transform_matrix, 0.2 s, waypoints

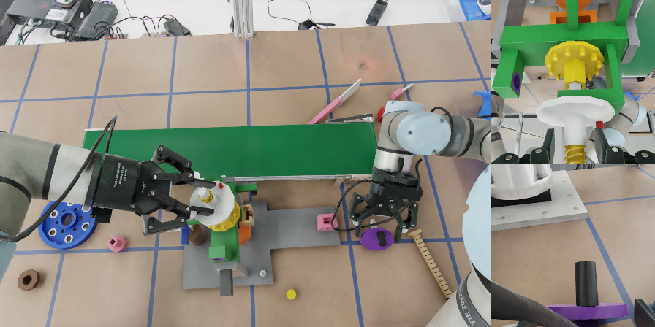R 312 -300 34, -80 15 -58, 19 98 0, 87. L 337 61 322, -3 -85 -53, 100 -4 0, 41. Camera 179 -22 807, 41 3 -91, -2 -100 -5
right matrix: -0.568 0.190 -0.801 0.312 0.110 0.982 0.155 -0.300 0.816 -0.001 -0.578 0.034; gripper: 0.087
left matrix: 0.022 0.999 -0.030 0.337 0.529 -0.036 -0.848 0.061 -0.848 0.003 -0.529 0.322; gripper: 0.041

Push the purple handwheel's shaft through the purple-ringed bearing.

right matrix: -0.592 0.204 -0.779 0.312 0.113 0.979 0.171 -0.300 0.798 0.013 -0.603 0.035
left matrix: 0.023 0.999 -0.028 0.337 0.529 -0.036 -0.848 0.065 -0.848 0.005 -0.529 0.326
